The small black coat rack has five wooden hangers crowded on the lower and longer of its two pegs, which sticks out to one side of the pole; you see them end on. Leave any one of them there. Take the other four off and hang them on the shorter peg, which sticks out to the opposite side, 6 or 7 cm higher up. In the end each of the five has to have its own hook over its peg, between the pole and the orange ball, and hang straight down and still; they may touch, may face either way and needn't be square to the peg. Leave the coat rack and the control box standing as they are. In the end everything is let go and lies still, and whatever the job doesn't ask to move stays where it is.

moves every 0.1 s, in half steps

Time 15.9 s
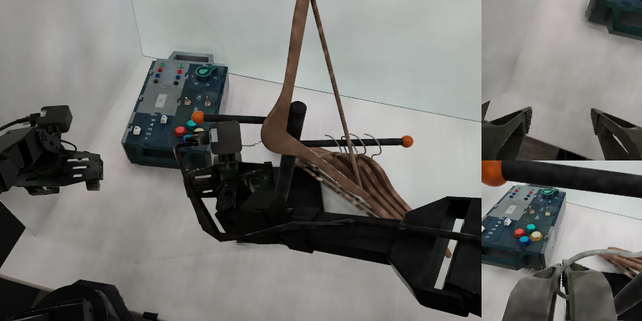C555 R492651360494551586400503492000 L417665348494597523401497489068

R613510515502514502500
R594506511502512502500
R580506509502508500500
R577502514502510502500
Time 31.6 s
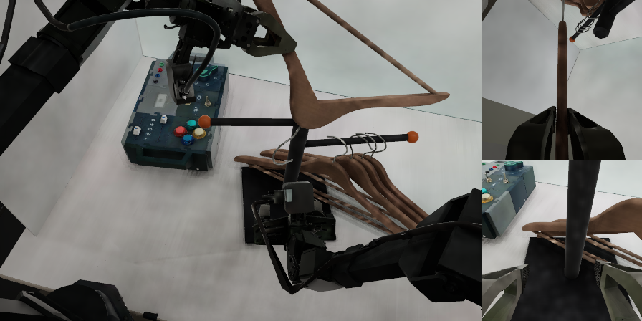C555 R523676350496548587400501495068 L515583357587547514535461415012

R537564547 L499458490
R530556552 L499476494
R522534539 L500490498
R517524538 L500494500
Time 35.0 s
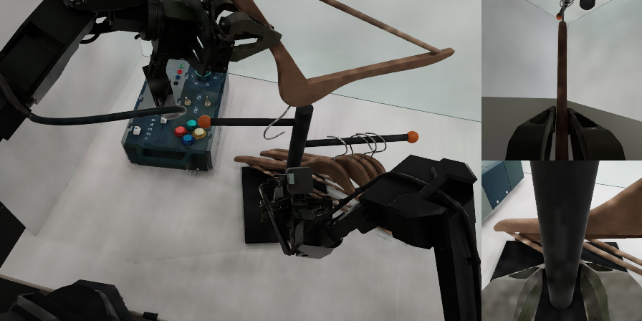C555 R526691368496548588400501495030 L509575351589533532536491407012

L469514494538490497490
R498500498 L471516494538488499490
R494500497 L473516494538488501490
R489500495500502498490 L475516495539488505490
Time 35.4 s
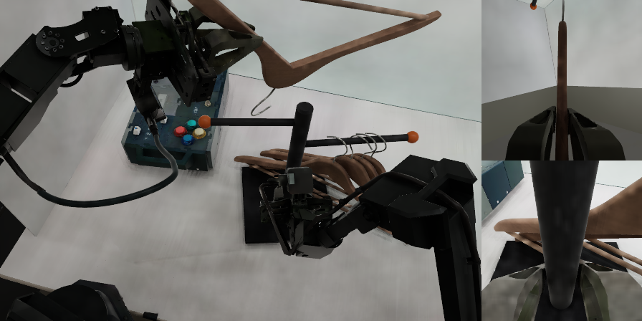C555 R526691368496548588400501495030 L504574349587523544542513410012

R483500494500504500490 L479518495537490507490
R479500493 L479520497537488507490
R473500494500502498490 L479522497538488509490
R469500494 L479524497536486511490
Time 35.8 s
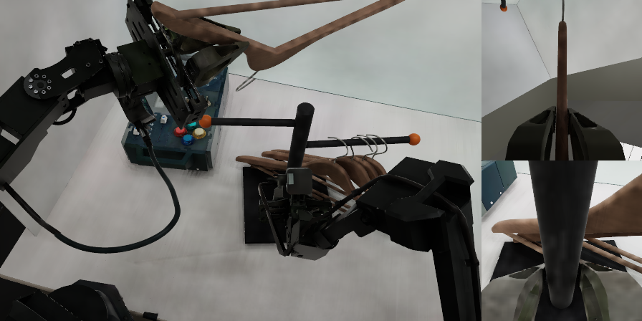C555 R527691367501548588400501501030 L499574347583510555547541422012

R465498493 L480526499536486513490
R465498493 L480528499536484515490
R467498495502492498490 L478528501535484517490
R465498495502492498490 L480528501533484520490
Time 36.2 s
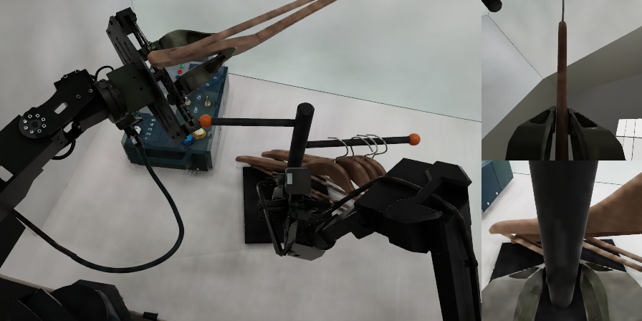C555 R527691367503549587400501503030 L494574345577501564550562439012

R465498493502492498490 L478530503533482522490
R467500495502492498490 L480532501534482524490
R467500495502490498490 L480530501532482526490
R467498495502490498490 L480532503530480528490
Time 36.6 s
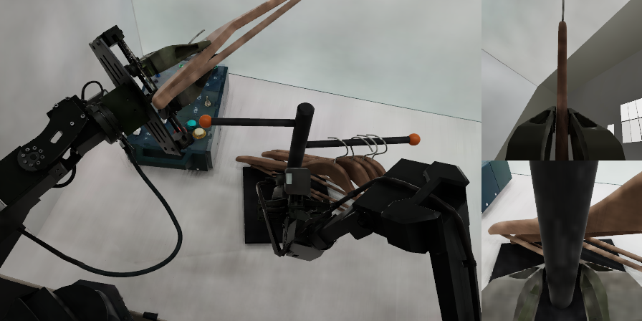C555 R527691367504548588400501504030 L490576344570493571548578460012

R469498494500490498490 L480532503530480530490
R469498494500490498490 L480532501529480534490
R469498494500490498490 L480532501527478535490
R467498495500490498490 L480536501523478535490
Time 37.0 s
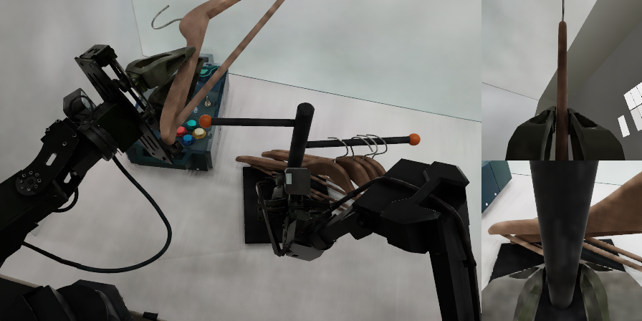C555 R527691367504548588400501504030 L485577343562489578538591483012

R467498495500490498490 L482536501521480535490
R469498494500490498490 L482534501522480539490
R467498495500488498490 L482534501522480541490
R467498495500488500490 L484534498520480542490
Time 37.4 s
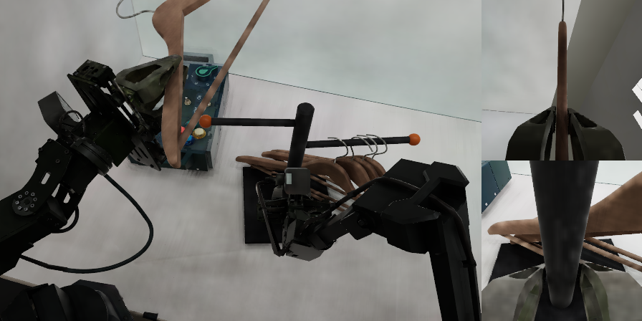C555 R527691367504548587400501505030 L480579342554488584521598500012

R469498494500490500490 L484534500520480544490
R469498494502490498490 L484532498519480546490
R467498495500488498490 L484532498517482548490
R467498495500488498490 L486532498515482548490
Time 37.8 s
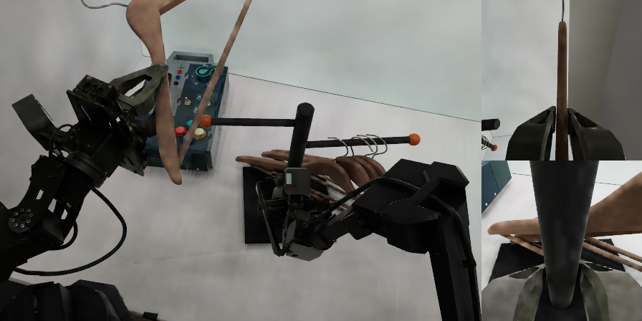C555 R527691367504548587400501505030 L475582341546490588498599512012

R469498494500490500490 L486532498513484551490
R469498494502490500490 L486530498511484551490
R467498495500488498490 L488530498509484551490
R469498494500490498490 L490530497509486553490
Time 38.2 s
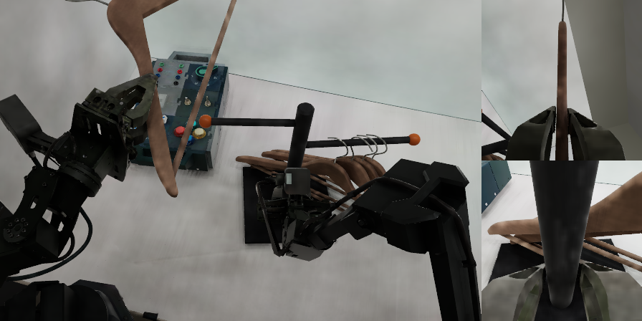C555 R527691367504548588400501505030 L471585341539495592475596515012

R469498494500490498490 L491528495509488553490
R467498495500488500490 L494526497507488553490
R467498495500488500490 L495526497505490554490
R469498494500490498490 L497524496505490554490
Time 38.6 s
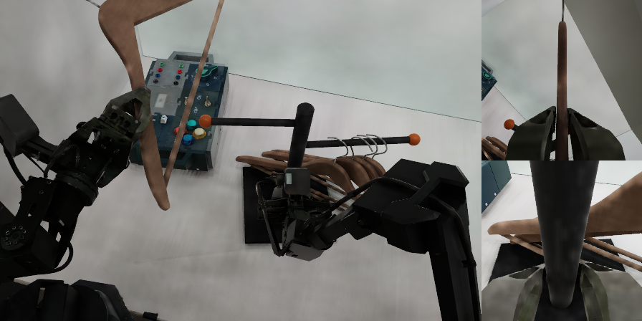C555 R527691367504548588400501505030 L467589340532504595446583514012

R469498494500490498490 L499520496505490552490
R467498495500488500490 L504520497505490552490
R467498495500488500490 L508520497505492554490
R469498494500490498490 L508520497503492554490
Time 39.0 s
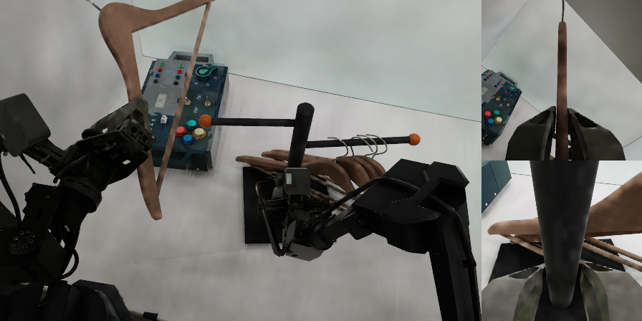C555 R527691367504548587400501505030 L465593339524512596425565510012

R469498494502490498490 L508518497503492554490
R467498495500488500490 L508518497503490554490
R467498495500488500490 L510520499503490554490
R469498494500490498490 L510520499505490554490
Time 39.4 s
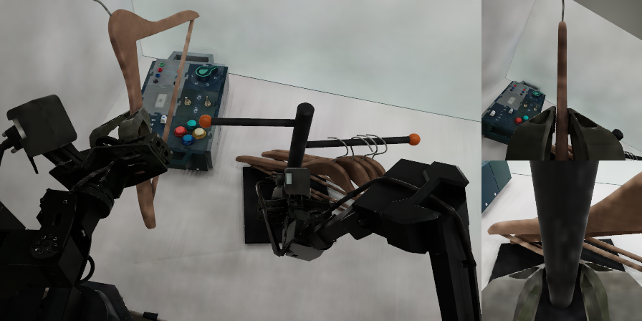C555 R527691367504548588400501505030 L464597338513518597409541505012

R469498494500490498490 L510520499505490552490
R467498495500488500490 L510520497503490552490
R467498495500488500490 L512520496503492552490
R469498494500490498490 L512524496504494544490
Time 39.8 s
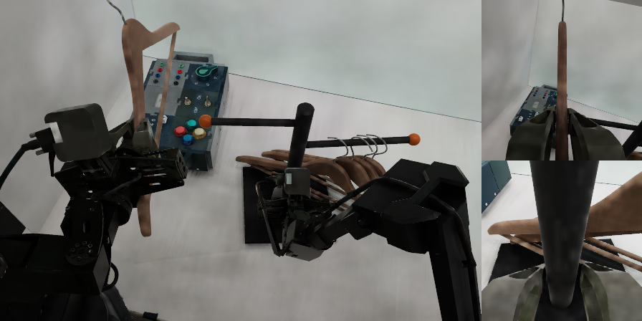C555 R527691367504548588400501505030 L464601338502521598401516499012

R469498494500490498490 L512528498505494538490
R467498495500488500490 L511550494504496526490
R467498495500488500490 L511570492505500520490
R469498494500490498490 L511584492506502513490
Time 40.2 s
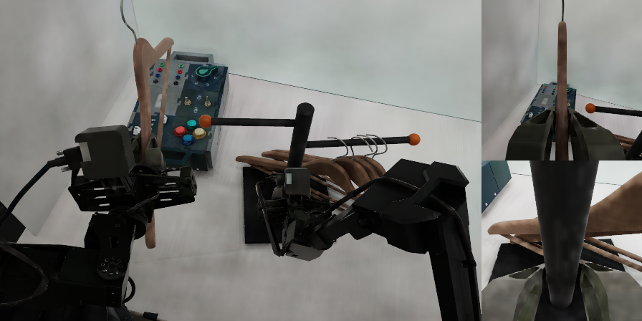C555 R527691367505548587400501505030 L465610337497522598400507496012

R467498495502488498490 L509584493506502513490
R467498495500488500490 L507586491506502513490
R467498495500488500490 L507586491504504514490
R469498494500490498490 L507586491504504514490
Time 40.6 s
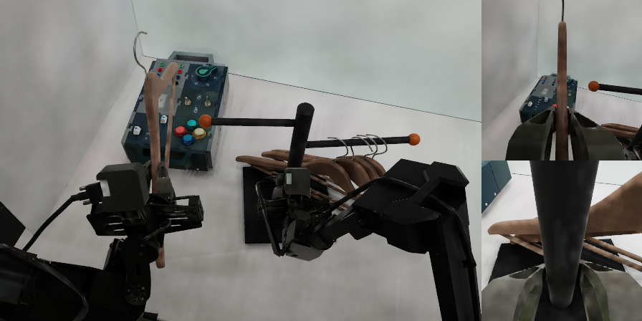C555 R527691367504548588400501505030 L466624335497522597400507495012

R469498494500490498490 L505586493506504511490
R467498495500488500490 L503586494506504511490
R467498495500488500490 L501584494506504513490
R467498495500488498490 L499556496504504514490
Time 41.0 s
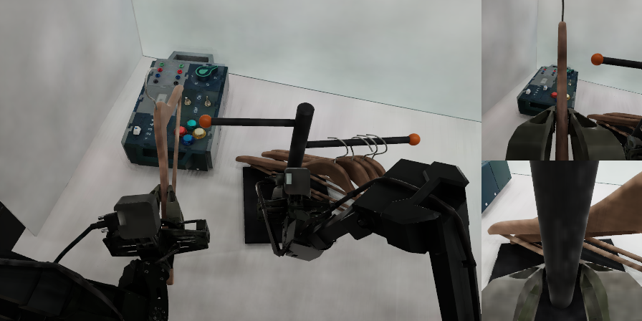C555 R527691367505548587400501505030 L467638333497522598400507495012

R469498494502490498490 L497548496504504514490
R467498495502490500490 L495548497504504512490
R467498495500488500490 L495550497504504512490
R469498494500490500490 L494536499504504512490
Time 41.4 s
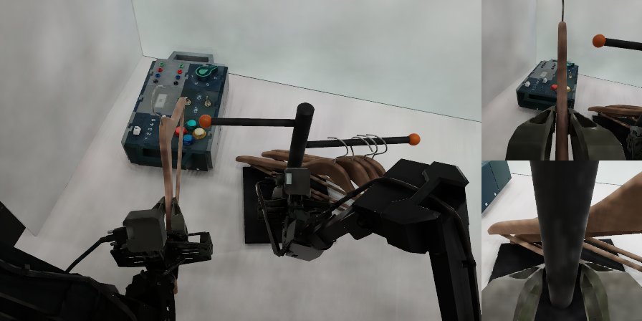C555 R527691367505548588400501505030 L468646332497522597400507495012

R469498494500490498490 L494528501504502512490
R467498495500488498490 L492526501506502511490
R467498495500488500490 L490524501503504510490
R469498494500490500490 L492520501503504510490
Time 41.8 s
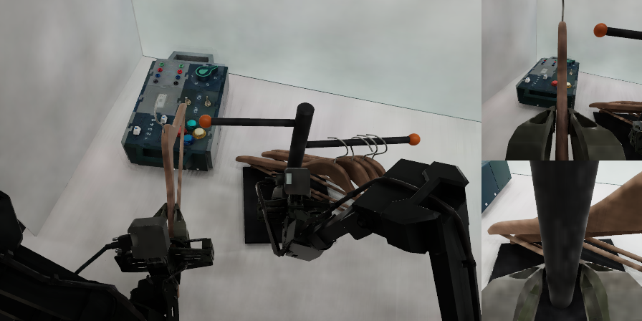C555 R527691367505548588400501505030 L468650331496522597400506495012

R467498495500488498490 L492518501503504510490
R467498495500488498490 L490516503504504512490
R467498495500488500490 L490514503504504512490
R467498495500488500490 L490514503505504509490
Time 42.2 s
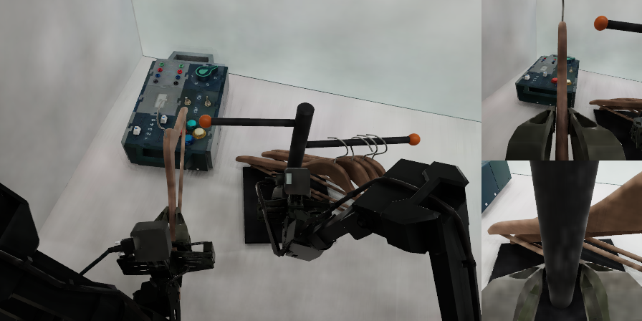C555 R527691367505548588400501505030 L468653331496522597400506495012

R469498494500490498490 L490512503505504509490
R469498494500490498490 L490508503503504510490
R467498495500488500490 L490504503503504510490
R467498495500488500490 L490502503503504510490
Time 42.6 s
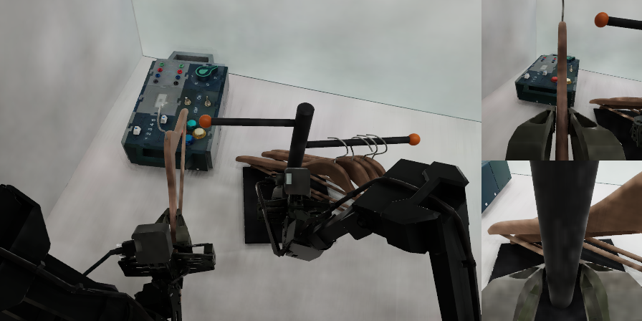C555 R527691367505548588400501505030 L468654331496522597400506495012

R467498495500488498490 L490502503503504510490
R469498494500490498490 L488502504503504510490
R467498495500488500490 L492500503503502508490
R469498494500488500490 L496500503
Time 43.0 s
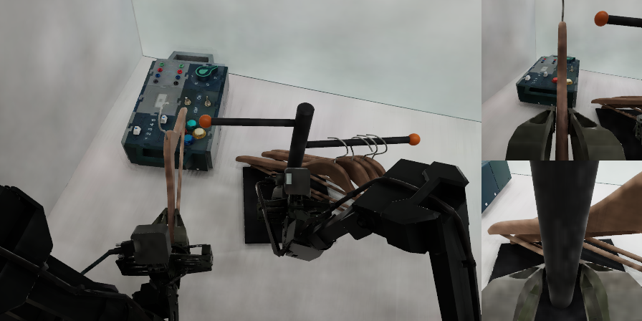C555 R527691367504548588400501505030 L467654331497521598400503496012

R469498494500490498490
R469498494500490498490
R467498495500488500490
R469498494500490498490
R469498494500490498490
R469498494500490498490
R469498494500488498490
R469494494500490500490
R469490494500488498490
R469486494502490498490
R469482494502490500490
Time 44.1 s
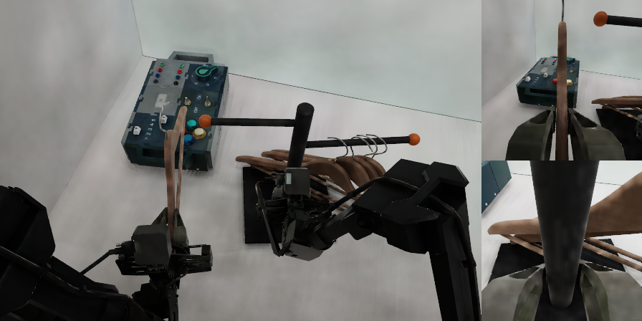C555 R527691367505548587400501505030 L467654331497521598400502497012

R469482494500490500490
R469480494500488500490
R469480494502488500490
R471480496504488499490
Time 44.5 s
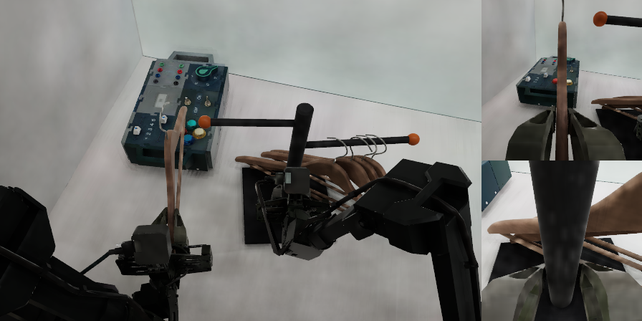C555 R527691367504549587400501504030 L467654331497521598400502497012

R471480496504490499490
R469480496504490499490
R471480496504490499490
R471480496504490499490
R471480496504490499490
R473482498504490499490
R482482501504494499490
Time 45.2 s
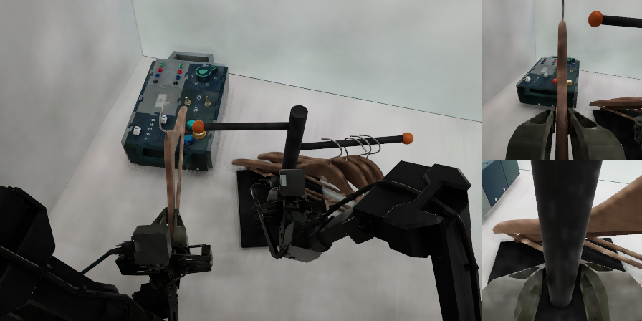C555 R523691365501550587400502500030 L467654331497521598400502497012

R493482507
R506484511
R512484514504504501490
R512486514504506501490
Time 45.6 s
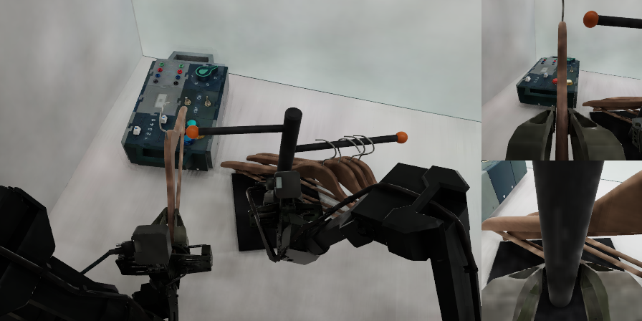C555 R521691364499550586400503497031 L467654331497521598400502497012

R512486514505506503490
R512486514504504501490
R510486513505504503490
R508486511505504503490
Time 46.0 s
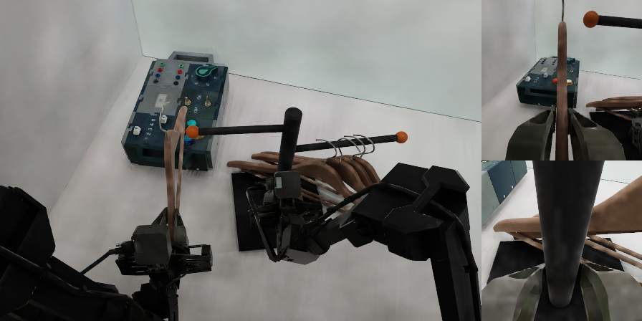C555 R521691364499550587400503497031 L467654331497521598400502497012

R508486511
R510486511504504501490
R510486511504504501490
R510486511503504504490
